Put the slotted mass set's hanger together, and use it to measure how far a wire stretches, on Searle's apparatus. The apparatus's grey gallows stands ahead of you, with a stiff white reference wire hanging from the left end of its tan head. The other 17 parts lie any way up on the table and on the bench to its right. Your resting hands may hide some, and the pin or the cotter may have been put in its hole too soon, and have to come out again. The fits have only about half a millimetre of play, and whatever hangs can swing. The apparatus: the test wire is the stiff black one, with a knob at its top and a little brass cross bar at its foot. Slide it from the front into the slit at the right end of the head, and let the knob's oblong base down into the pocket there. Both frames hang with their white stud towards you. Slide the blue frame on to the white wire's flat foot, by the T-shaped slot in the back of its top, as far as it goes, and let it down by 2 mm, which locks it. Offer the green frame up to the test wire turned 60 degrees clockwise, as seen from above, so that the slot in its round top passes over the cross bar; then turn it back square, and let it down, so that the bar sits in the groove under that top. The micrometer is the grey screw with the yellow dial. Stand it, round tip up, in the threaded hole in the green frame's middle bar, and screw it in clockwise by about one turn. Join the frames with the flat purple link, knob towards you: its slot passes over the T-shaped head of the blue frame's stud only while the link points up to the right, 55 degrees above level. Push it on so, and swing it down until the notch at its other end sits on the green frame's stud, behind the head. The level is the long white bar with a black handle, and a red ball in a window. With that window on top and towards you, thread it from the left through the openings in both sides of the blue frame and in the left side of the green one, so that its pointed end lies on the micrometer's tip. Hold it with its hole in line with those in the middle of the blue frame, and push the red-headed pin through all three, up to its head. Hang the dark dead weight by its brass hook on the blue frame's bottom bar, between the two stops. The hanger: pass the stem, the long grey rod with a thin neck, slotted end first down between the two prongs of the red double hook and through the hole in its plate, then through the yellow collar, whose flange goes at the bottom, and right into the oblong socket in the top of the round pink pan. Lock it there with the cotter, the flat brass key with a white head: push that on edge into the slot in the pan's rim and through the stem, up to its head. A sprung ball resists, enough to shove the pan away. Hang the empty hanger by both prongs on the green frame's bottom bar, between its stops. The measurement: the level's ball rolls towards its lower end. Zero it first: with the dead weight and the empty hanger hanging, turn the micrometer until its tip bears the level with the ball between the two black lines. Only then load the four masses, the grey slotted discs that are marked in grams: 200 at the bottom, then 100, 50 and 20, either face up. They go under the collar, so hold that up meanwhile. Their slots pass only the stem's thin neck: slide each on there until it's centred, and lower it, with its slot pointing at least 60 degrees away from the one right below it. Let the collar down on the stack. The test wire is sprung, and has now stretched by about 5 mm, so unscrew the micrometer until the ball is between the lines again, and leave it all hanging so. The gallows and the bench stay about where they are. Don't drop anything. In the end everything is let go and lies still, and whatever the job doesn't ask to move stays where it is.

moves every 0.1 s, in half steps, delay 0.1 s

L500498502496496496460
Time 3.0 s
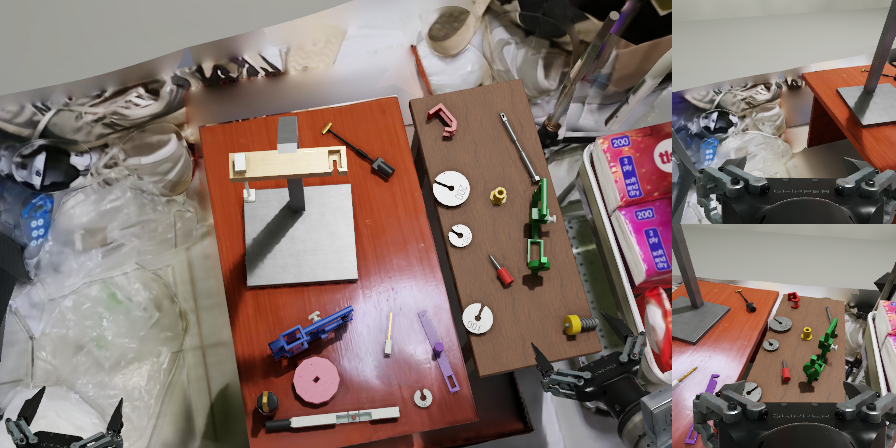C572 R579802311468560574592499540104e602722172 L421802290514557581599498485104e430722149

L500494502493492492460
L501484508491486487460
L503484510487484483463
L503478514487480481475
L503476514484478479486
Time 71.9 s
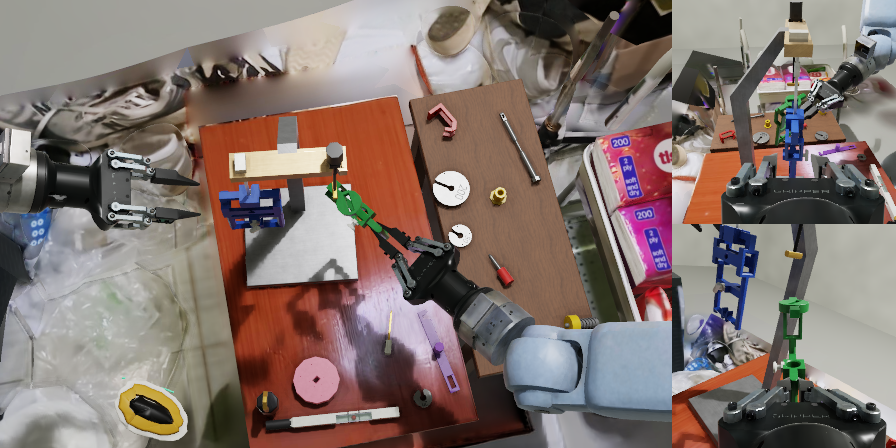C572 R514790342438535570567479571009e627702279 L461761341587549506507501400038e378700251

R461486487492522527492e475556494
R467488490494520523492
R471488492495516518492
R484492495499508510492
R488480497499506508492
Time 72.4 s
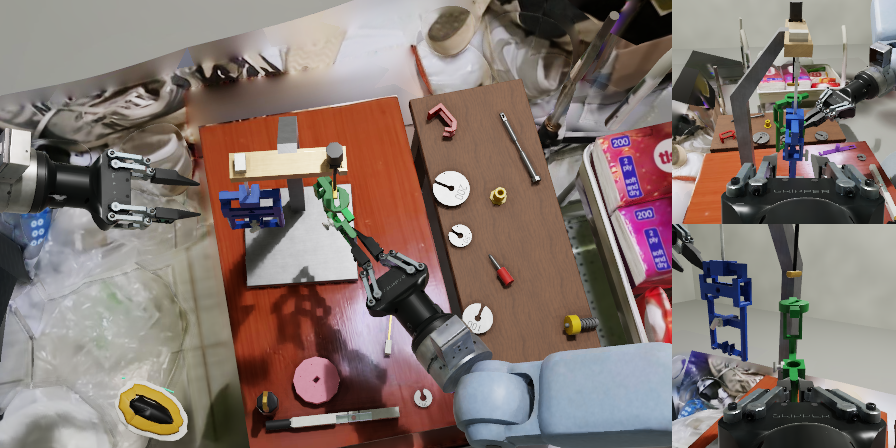C572 R506788340445528579581496558009e621714280 L461761341587549506507501400038e378700251

R488464499499508510492
R486470497499504508492
R494488496
hold
hold
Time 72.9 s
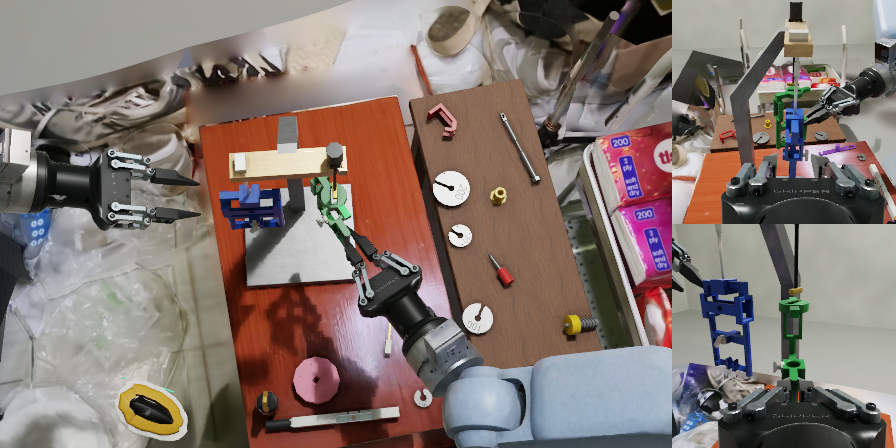C572 R505783339447526580583501555009e620715280 L461761341587549506507501400038e378700251

R498496500
R498496500
hold
hold
R502494504
R504490506500500498492
R502492504
R498494502
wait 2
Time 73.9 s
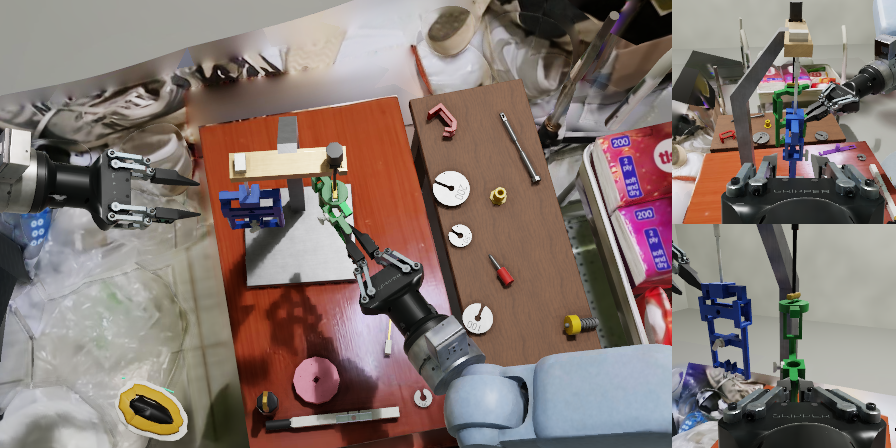C572 R505782340447527580583500555009e621714280 L461761341587549506507501400038e378700251

R500492500
R500488500
R500484500
R500484500
R500484502498498500492
R500484502
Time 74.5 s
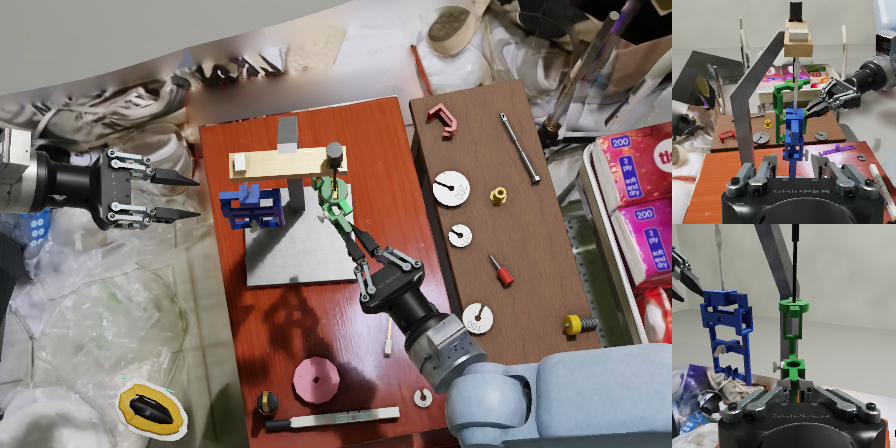C572 R505780340446527580583500556009e622712279 L461761341587549506507501400038e378700251

R500482502
R498484498
R500490500
R500496500
hold
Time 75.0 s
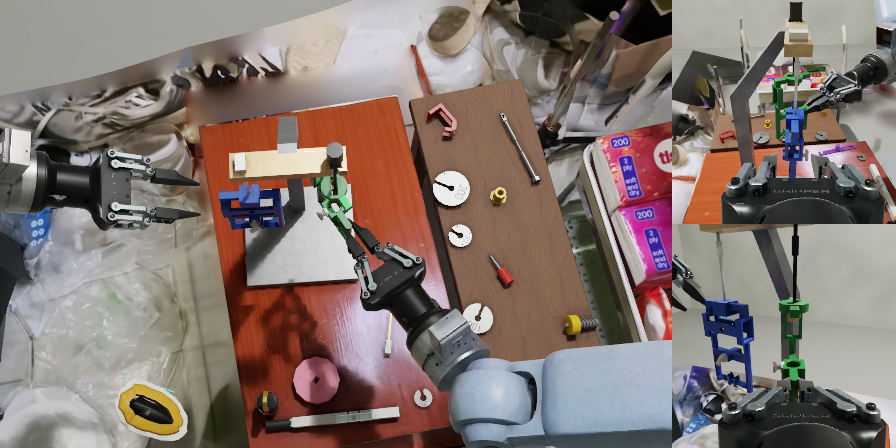C572 R505776340446527579583501556009e624710279 L461761341587549506507501400038e378700251

hold
R500500502500494500492
R502500504500488500492
R507502508502480500492
R507504508500474500492
R511504511500470498492
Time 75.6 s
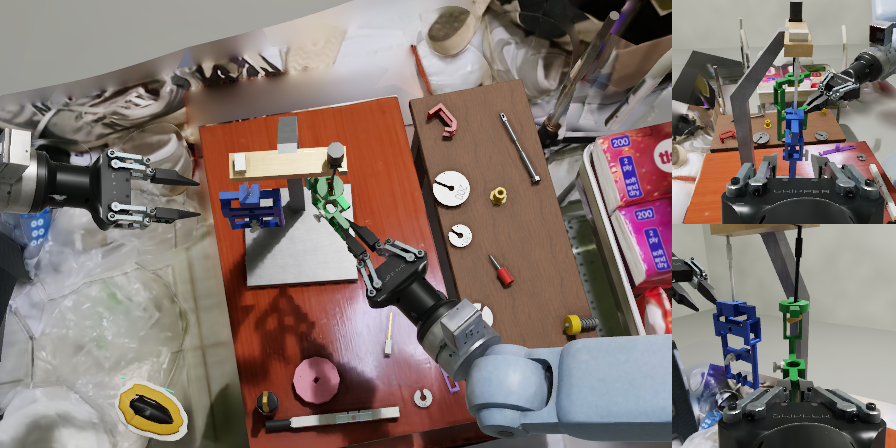C572 R504776340436527572575502566009e626706278 L461761341587549506507501400038e378700251

R511500513502466498492
R511502515502464498492
R511502517502464498492
R513502517502466500492e506490496
R513504517502466500492e500498500
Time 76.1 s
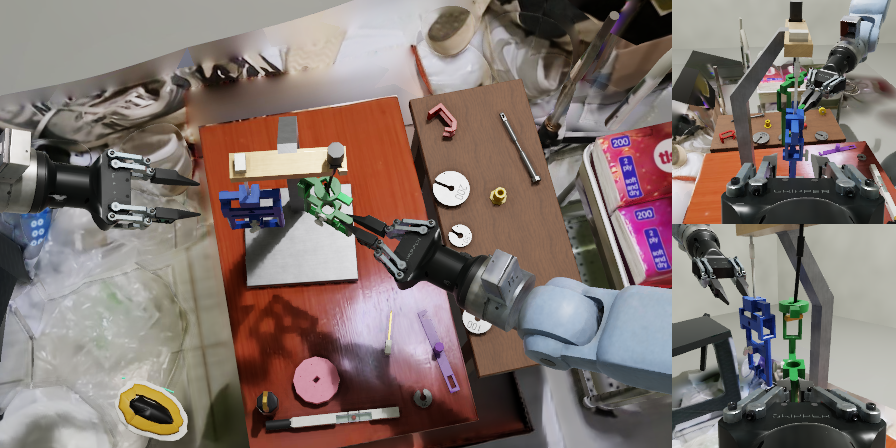C572 R504776341416527547549502587009e630697277 L461761341587549506507501400038e378700251

R513504519502466498492
R512502521502464498492
R510500521504464500492
R512502523504466500492
R512504521502468498492e470522530
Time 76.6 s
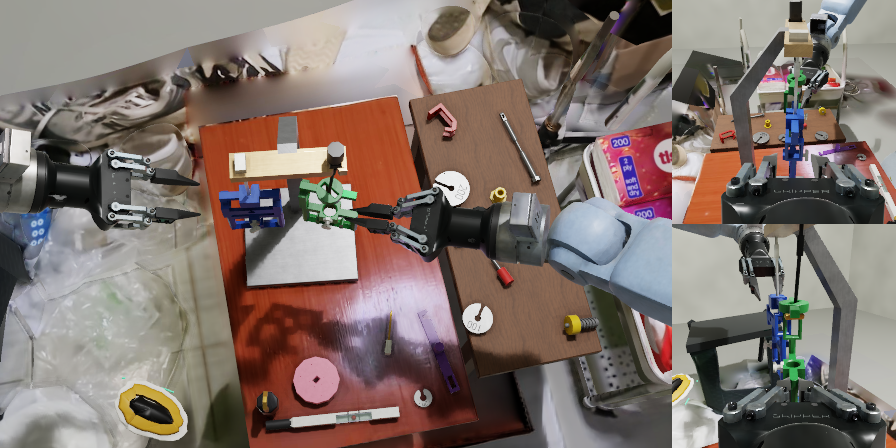C572 R506776341405527516516501599009e627697282 L461761341587549506507501400038e378700251

R512502521502470498492e468526528
R509504517502478500492
R507504516502484500492
R505504510500492500492
R503500512
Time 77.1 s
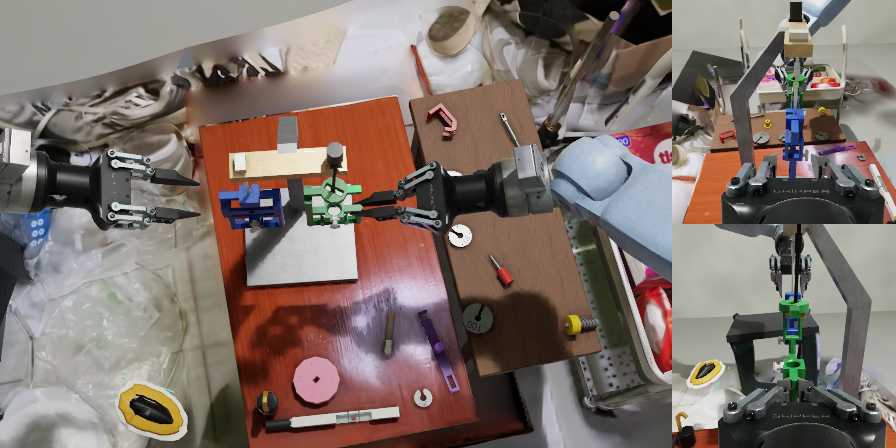C572 R507777344404527494494501600009e620701288 L461761341587549506507501400038e378700251

R502500504
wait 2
R500504500
R500506498
R500510498
R500512498
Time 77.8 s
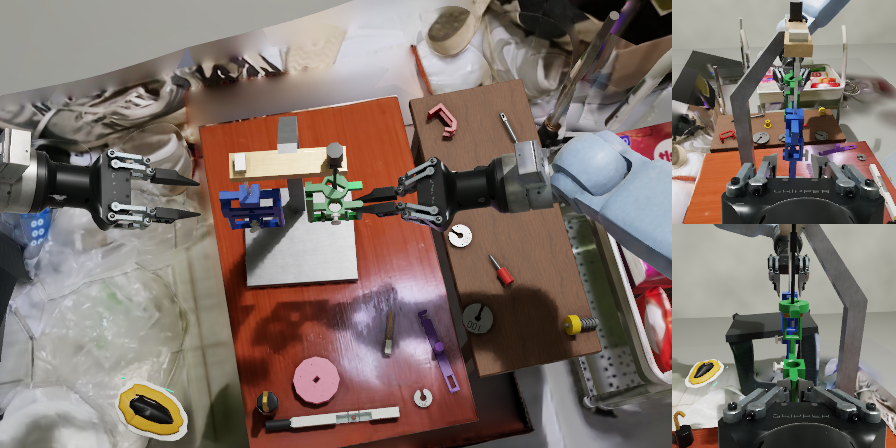C572 R507777344404527494494500600009e620702289 L461761341587549506507501400038e378700251

R500508498
R502504498
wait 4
R500502500500500498515
R500502500500500498515
R500500500500500500512
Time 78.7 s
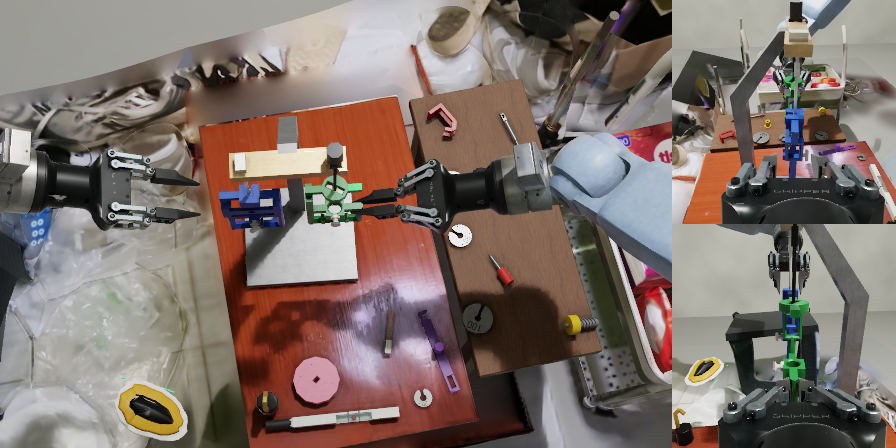C572 R507778344404527494494500600015e619702289 L461761341587549506507501400038e378700251

hold
hold
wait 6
R518496501
R536490501
R558488504500500498500
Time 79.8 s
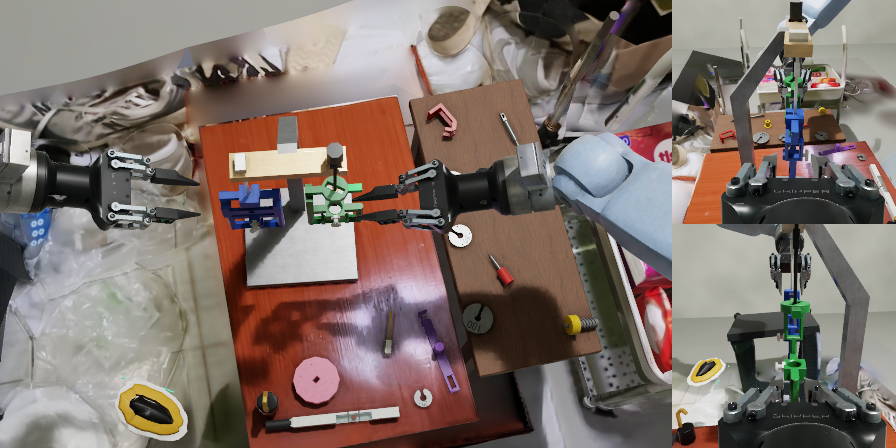C572 R509778344404527494494501600022e620702288 L461761341587549506507501400038e378700251

R569486505502500496500
R551490506e524498472
R546510495503500484520e528492470
R549528478504498474520
R541516485504500478514
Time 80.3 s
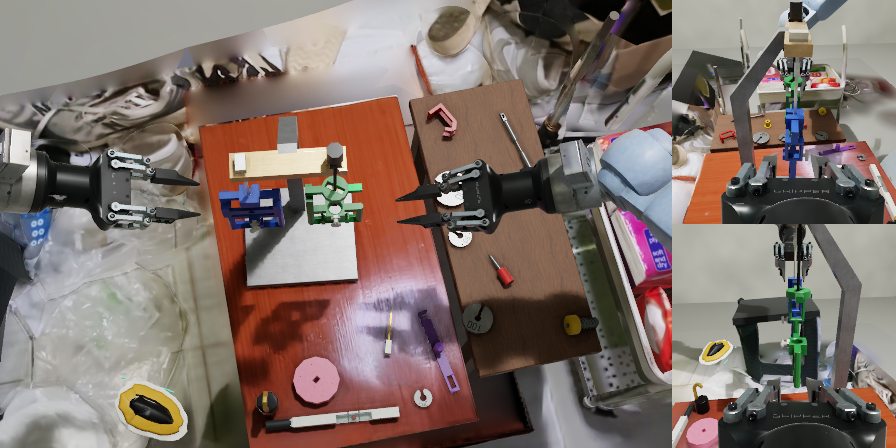C572 R524779343407536494493500600033e626699282 L461761341587549506507501400038e378700251

R537518481502498478500
R546528475504498472500
R539522481504500478500
R535518479502498478500
R544528475504498472500
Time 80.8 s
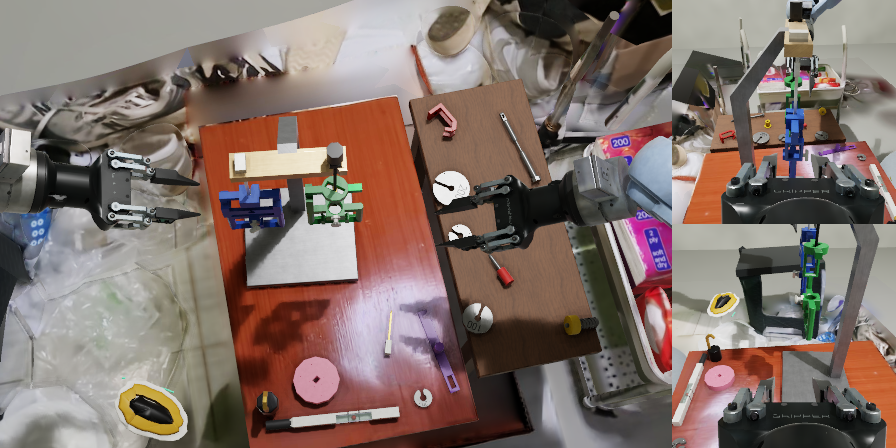C572 R536786338418557495493499600041e633691276 L461761341587549506507501400038e378700251

R539520483504500478500
R537522479502498478500
R544528477504498472500
R537520483502498478500e512494477
R535520479503498480500e510498477
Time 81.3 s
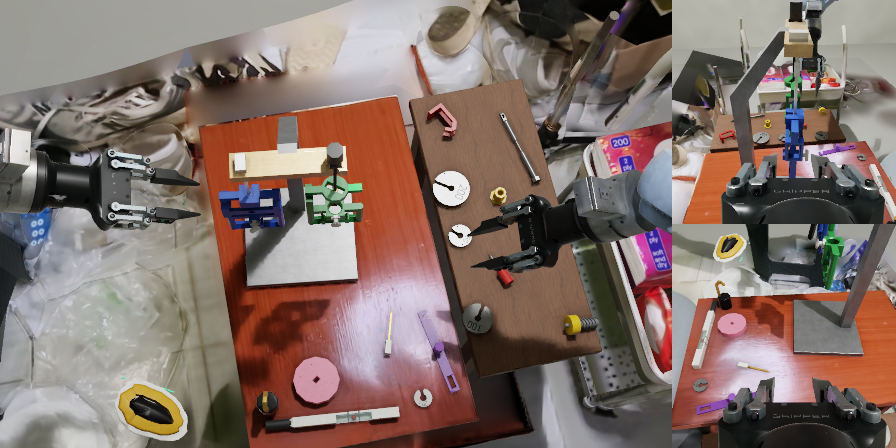C572 R549794333434575496491498600041e636686271 L461761341587549506507501400038e378700251

R547528479504498474500
R539522479504498478500
R533520480504498478500
R546528477504498472500
R537522481502498478500
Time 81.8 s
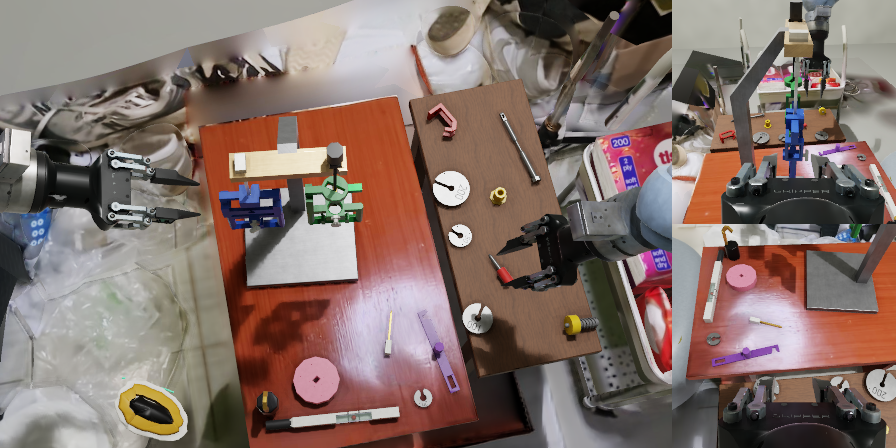C572 R561801328453588498490497599041e639685266 L461761341587549506507501400038e378700251

R535522481504498478500
R549528480506500471500
R537522479502500478500
R535522479502498478500
R549528478504498472500
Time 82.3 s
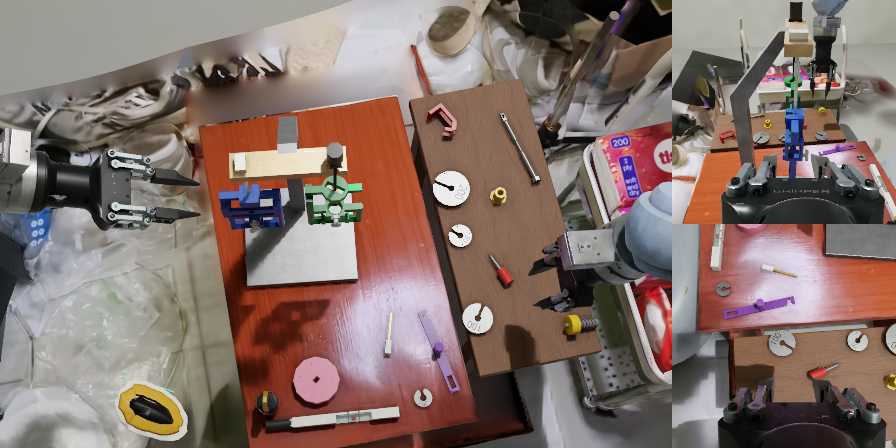C572 R573808323474596500489497599041e640684264 L461761341587549506507501400038e378700251

R535524479503498480500
R535524479502498478500
R549530478504498472500
R530524478503498480500e498514500
R525528482501498484500e496518502
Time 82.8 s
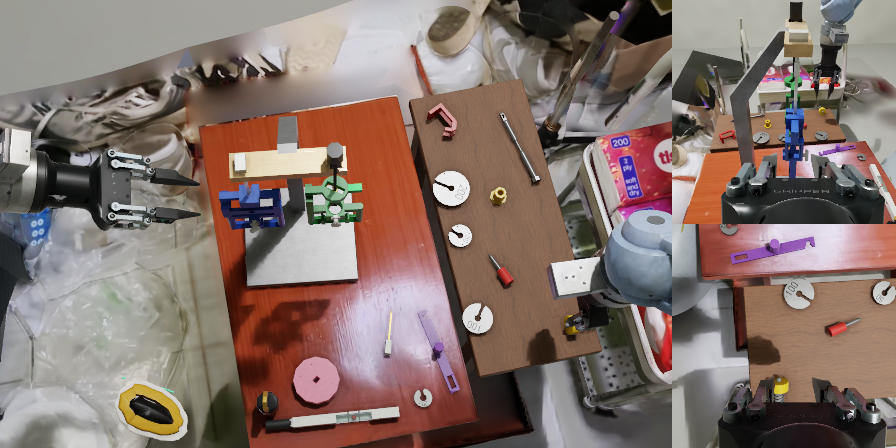C572 R585815318497600503487497599041e639685265 L461761341587549506507501400038e378700251

R521530490503498486500
R517530491501498488500
R518526493501500490500
R512516497
R506514500
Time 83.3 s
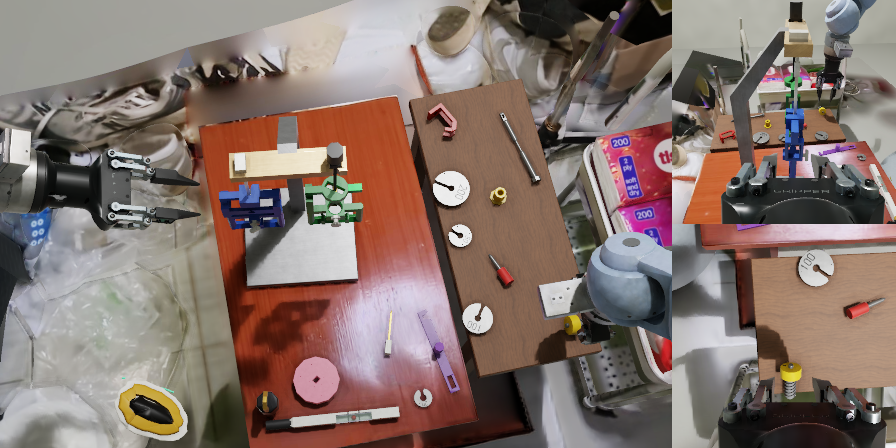C572 R590822316508600504486497599041e638688267 L461761341587549506507501400038e378700251

R502516504
R500518502
R500516500
R500514502
R500514502
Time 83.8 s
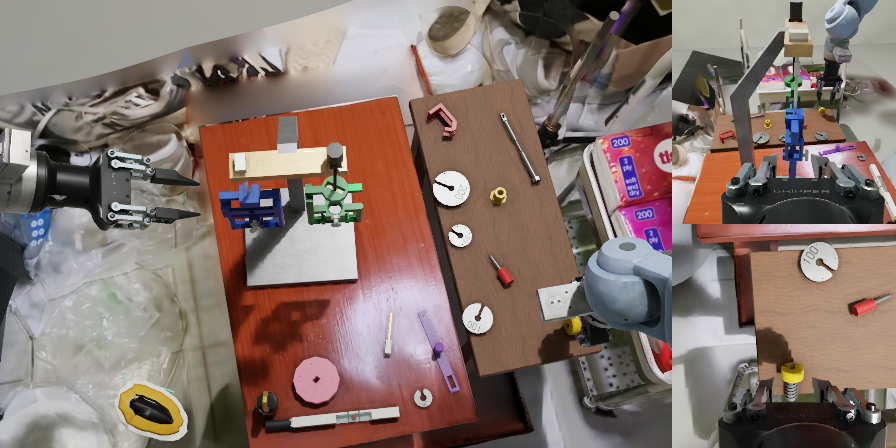C572 R591825316508600504486497599041e637690268 L461761341587549506507501400038e378700251

R500512502
R500506500
hold
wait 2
R500514502
R500526502500502502500
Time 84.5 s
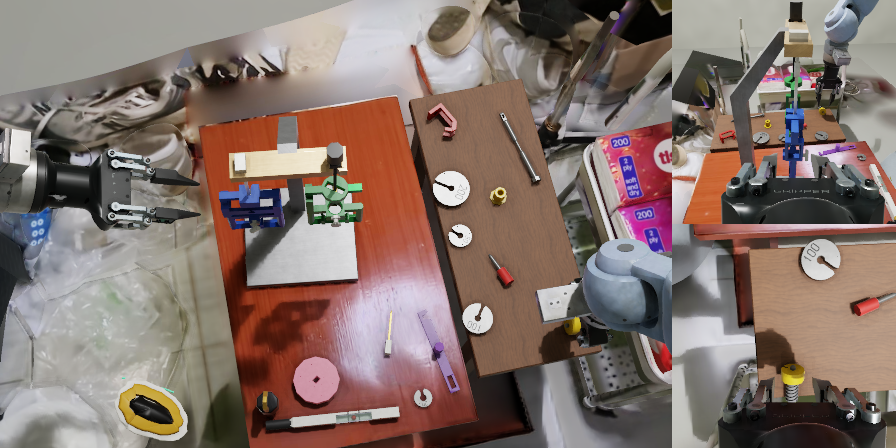C572 R591828316508600505486497599041e636691269 L461761341587549506507501400038e378700251

R502528500
R504516502
R502512504
R500512504
R500514502
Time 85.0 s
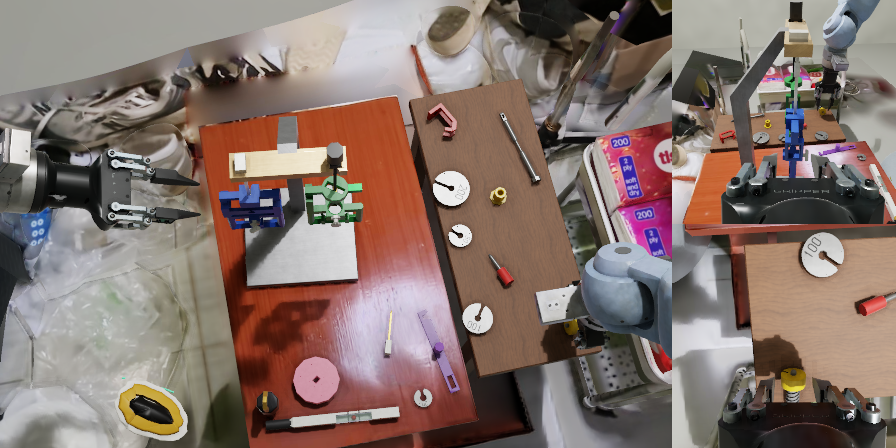C572 R591832316507600504487497599041e635693270 L461761341587549506507501400038e378700251

R500516502
R502516502
R502514502
R502508500
hold
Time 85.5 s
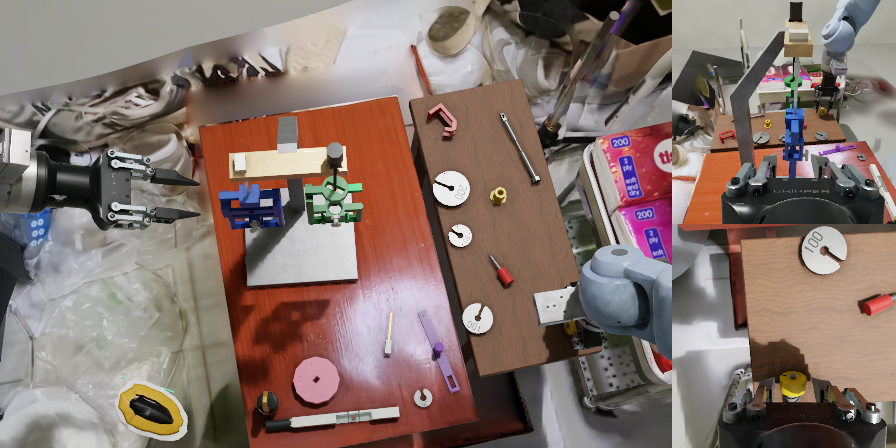C572 R591836317507600504487497599041e634695271 L461761341587549506507501400038e378700251

hold
hold
R500500500500502500460
R500500500500502500460
R500500502500500500470
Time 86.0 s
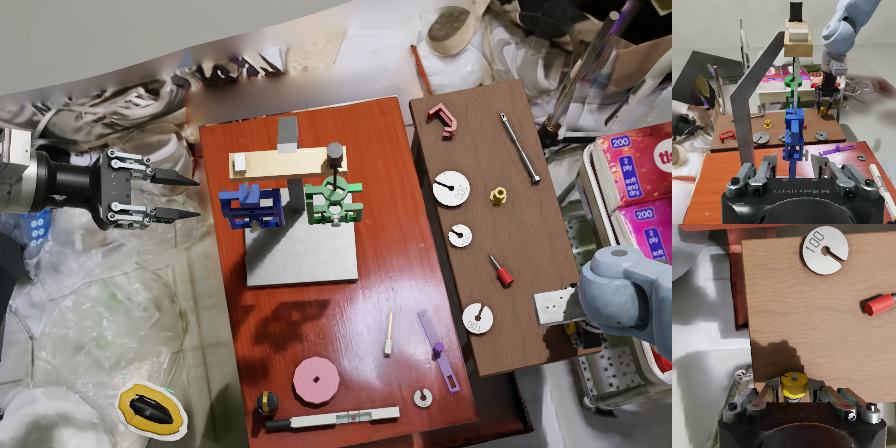C572 R591836316507600504487497599029e634695271 L461761341587549506507501400038e378700251

R500500502500500500473
R500500502500500500473
R500500504500500500473
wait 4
R500480502
R500462502
R484438507501500508490
R467428510499500514490
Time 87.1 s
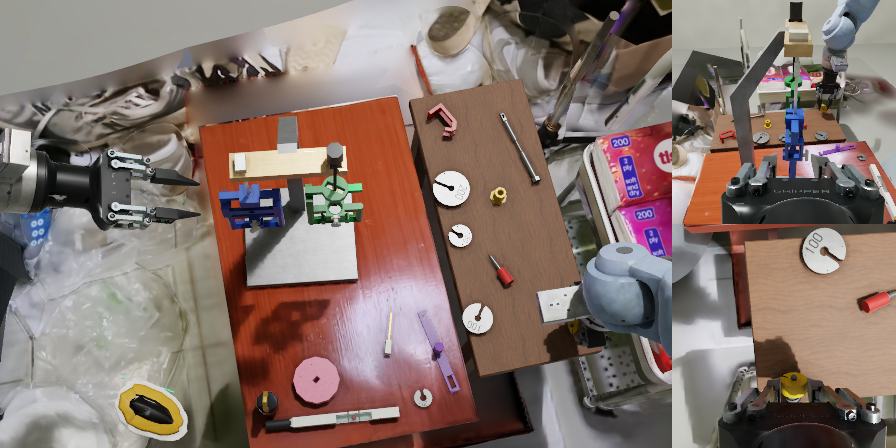C572 R591832316506600503487498599028e636693270 L461761341587549506507501400038e378700251

R441426520498502526490
R420432526497500534490
R420436532499500536490
R418436532499502538490
R424436530497502536490
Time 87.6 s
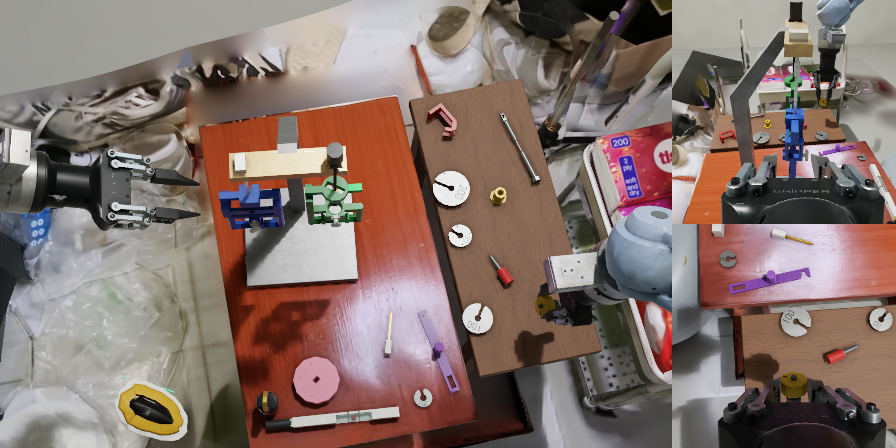C572 R574815320479598500489498599028e639687265 L461761341587549506507501400038e378700251

R426438532497502536490
R424438532499502536490e500512496
R424438530497502536490e498516498
R422438526497502538490
R424440530497502536490
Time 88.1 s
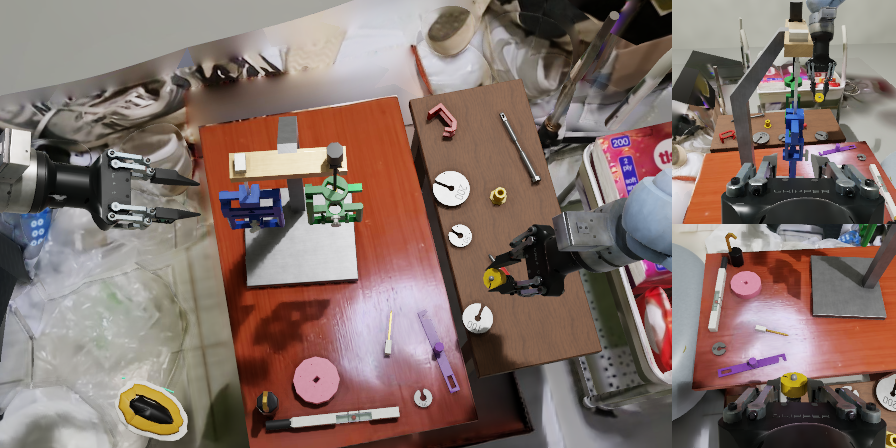C572 R550797327444583497491498600028e638689265 L461761341587549506507501400038e378700251

R426442528497500536490
R422440528497500536490
R426442526497502536490
R422440526497502536490
R424442526495500536490
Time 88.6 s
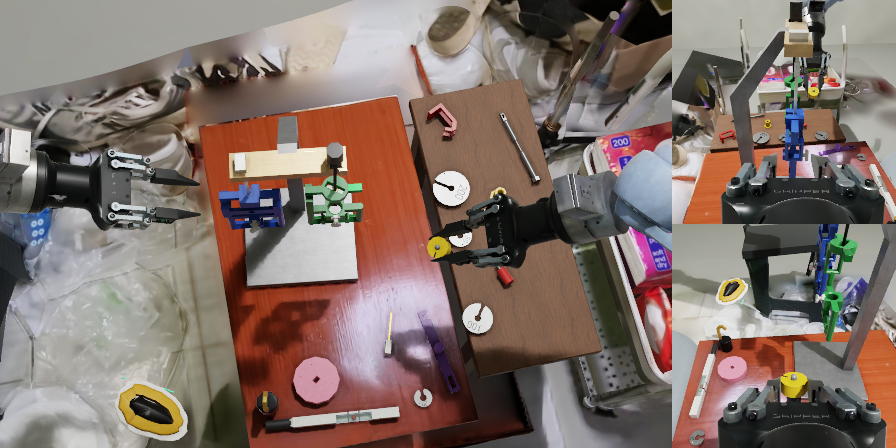C572 R531783332421561495493499600028e636693270 L461761341587549506507501400038e378700251

R424440526497500536490e475546520
R426442528497502536490e473552518
R424442526495502538490
R436462525498500524490
R453484521499500510490
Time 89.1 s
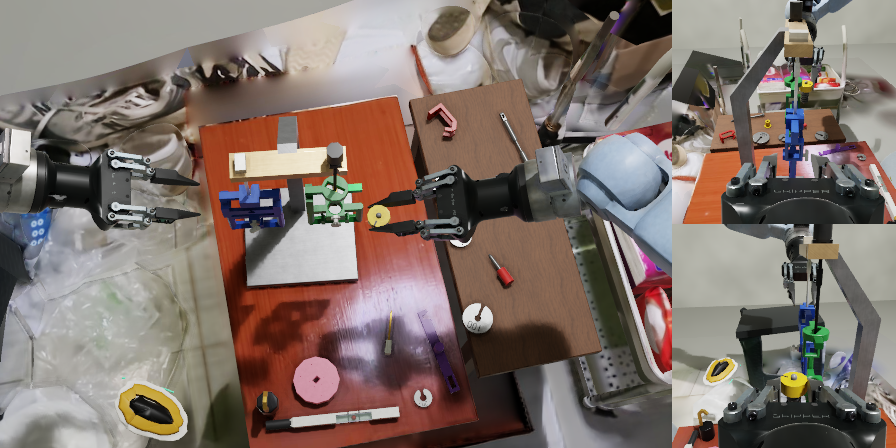C572 R511768338406532493493501600028e629703275 L461761341587549506507501400038e378700251

R465488519498502506490
R473488516500502506490
R479490514
R483494511
R485496511
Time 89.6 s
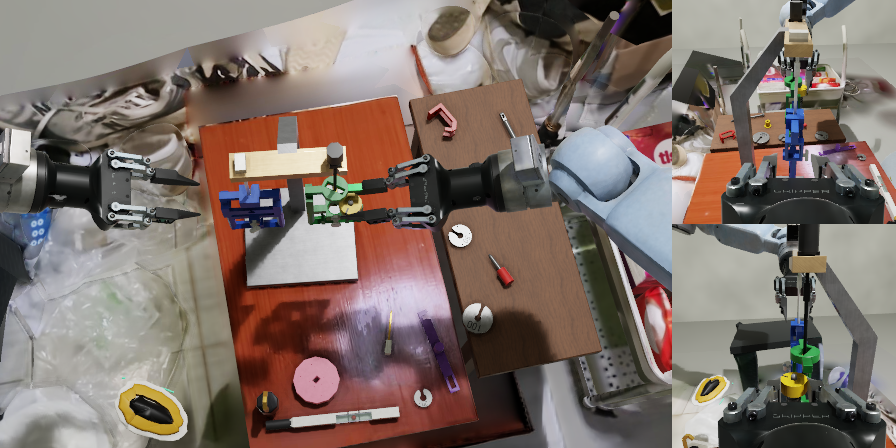C572 R503766341404527494494501600028e625707279 L461761341587549506507501400038e378700251

R487498511
R487498511
R487498511
R487496511
R492496507
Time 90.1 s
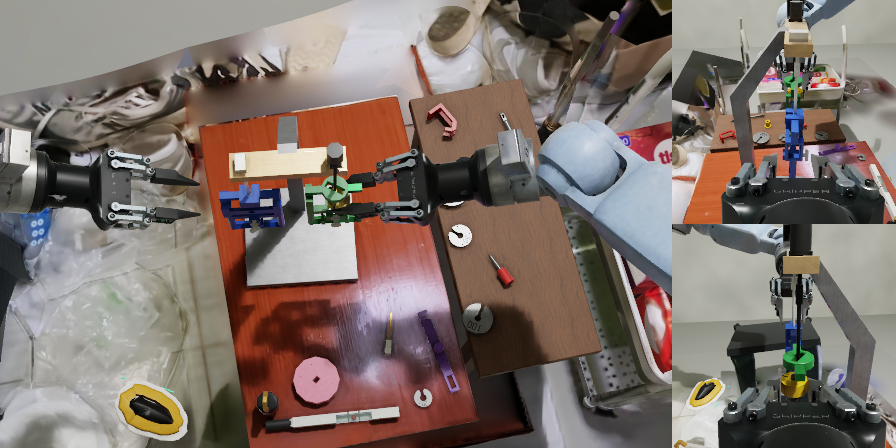C572 R500766343404527494494501600028e623708281 L461761341587549506507501400038e378700251

R498498504e496510498
R500498504e498510496
hold
hold
hold
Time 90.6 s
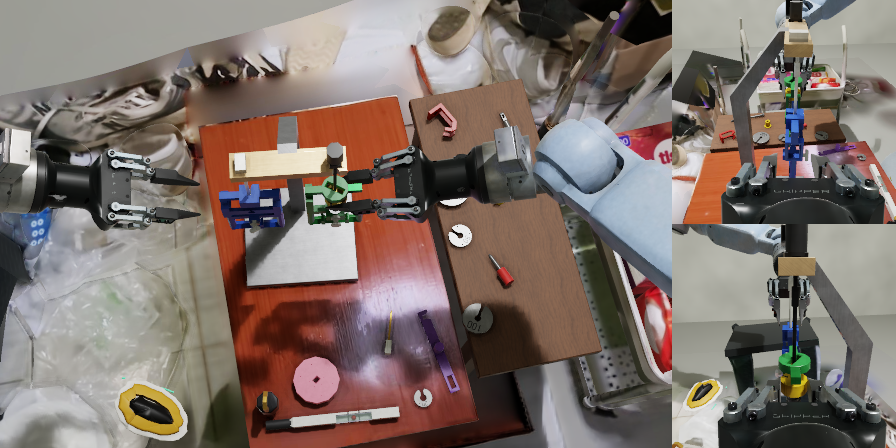C572 R499765344404527494494501600028e622710281 L461761341587549506507501400038e378700251

hold
R498502500498500498490
R498506500496500496490
hold
hold
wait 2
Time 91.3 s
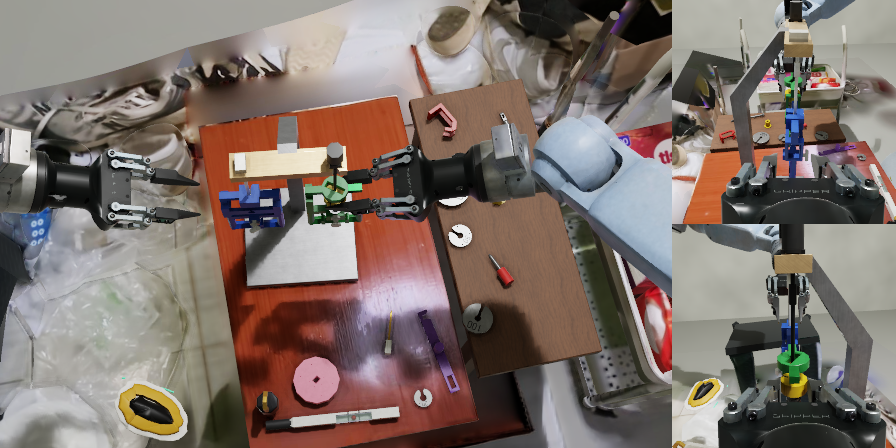C572 R499766344404529494494503600028e622710281 L461761341587549506507501400038e378700251

R500502498
R500506498
R500508498
R500508500
R500510500
R500510498
R500512498
R500512498
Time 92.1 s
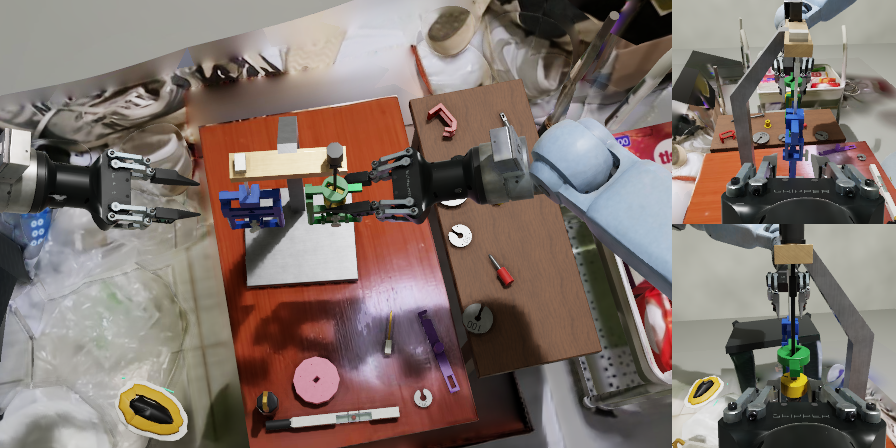C572 R499768344404529494494503600028e621710282 L461761341587549506507501400038e378700251

R502512498
R502512498
R500508500
hold
hold
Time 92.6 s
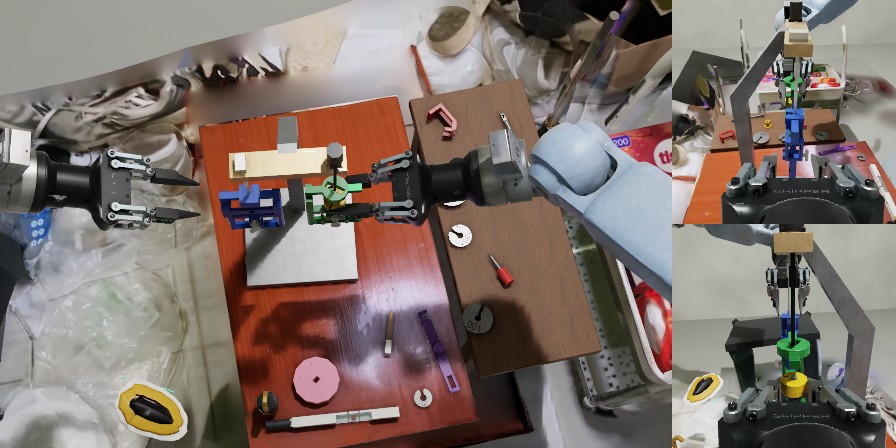C572 R499770344404528494494503600028e621711281 L461761341587549506507501400038e378700251

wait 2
R502502500500510500490
R500502500500520500490
R500502496498528500490
R498500494498532500490
R497500492498534500490
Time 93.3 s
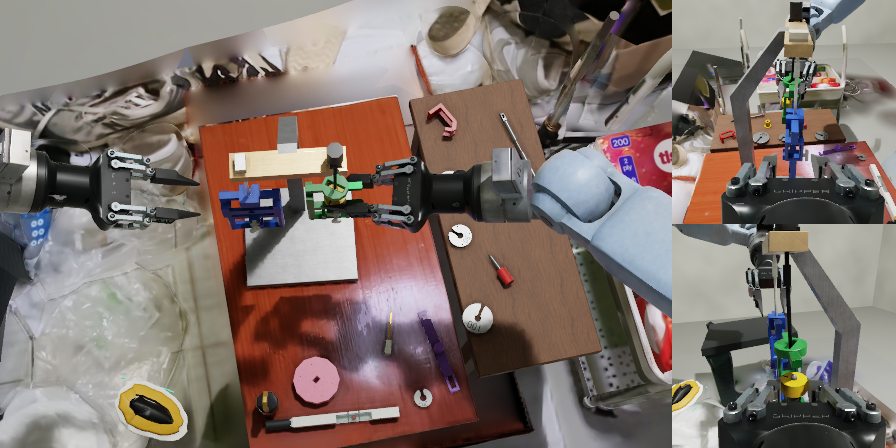C572 R499770346405528510511502599028e625710276 L461761341587549506507501400038e378700251

R497500490498536500490
R495500490498536500490
R495500488498534500490
R497500490498534500490e509514465
R497500492500534500490e506522467
